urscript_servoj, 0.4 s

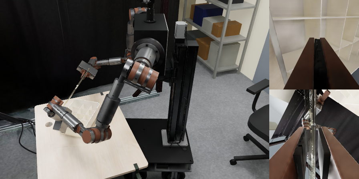R joints -90 82 104 -78 100 88 45, 540 -160 212, 11 99 0, -81 9 -57, 10. L joints -111 -71 125 -87 -60 76 -26, 571 211 88, -14 -56 -82, -20 -79 58, 0. Torso joints 503. Base. Camera 134 1371 1153, 2 -83 -56, -100 -2 0
servoj([-1.5756, 1.4314, 1.8212, -1.3680, 1.7427, 1.5292, 0.7903]) # right
rq_move(219) # right
servoj([-1.9391, -1.2327, 2.1747, -1.5154, -1.0476, 1.3311, -0.4525]) # left
rq_move(255) # left
set_torso([0.503])
set_base([0.000, 0.000, 0.0000])

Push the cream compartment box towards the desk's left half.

servoj([-1.5534, 1.3936, 1.8316, -1.3638, 1.7651, 1.5672, 1.0828]) # right
rq_move(255) # right
servoj([-1.9317, -1.2331, 2.1660, -1.4783, -1.0546, 1.3163, -0.4065]) # left
set_base([0.000, 0.000, 0.0002])
